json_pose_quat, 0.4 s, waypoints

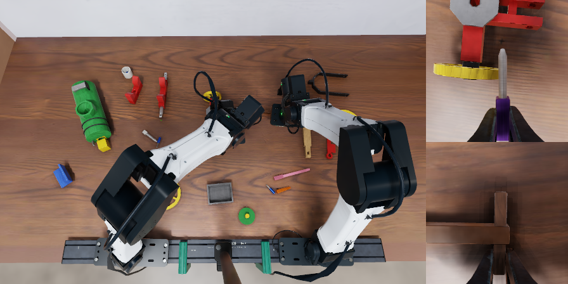R 421 -206 16, 37 -4 -93, -11 -99 0, 7. L 339 -3 75, 38 4 -92, 11 -99 1, 9. Camera 56 27 794, 34 0 -94, 0 -100 0
{"right": {"position": [0.421, -0.206, 0.016], "rotation": [0.010, 0.980, -0.054, 0.191], "gripper": 0.007}, "left": {"position": [0.339, -0.003, 0.075], "rotation": [0.008, -0.979, -0.056, -0.194], "gripper": 0.009}}

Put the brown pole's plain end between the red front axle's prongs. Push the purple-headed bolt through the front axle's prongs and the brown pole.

{"right": {"position": [0.419, -0.208, 0.015], "rotation": [0.013, 0.980, -0.054, 0.190], "gripper": 0.000}, "left": {"position": [0.333, -0.019, 0.046], "rotation": [0.007, -0.981, -0.010, -0.195], "gripper": 0.000}}
